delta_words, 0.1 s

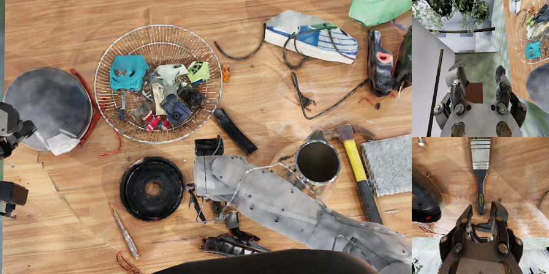R 28 1032 150, -1 100 0, 100 1 7, 39. L -335 709 240, 72 0 70, 0 100 0, 64. Camera 1056, 0 96 28, 100 0 0

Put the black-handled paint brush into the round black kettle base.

R down 10 tipaway 0 close 5 L right 0 open 1
